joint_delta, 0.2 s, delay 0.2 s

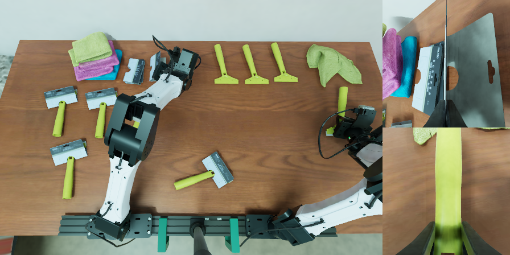R joints -49 120 54 26 -32 -23, 376 -550 38, 82 -14 -55, -18 -98 -2, 23. L joints -24 138 102 -22 -48 9, 555 157 75, 61 56 -56, 0 -70 -71, 1. Camera 64 34 794, 34 -1 -94, 0 -100 1

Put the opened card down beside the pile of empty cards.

R501494501500502500477 L497497493505497502499
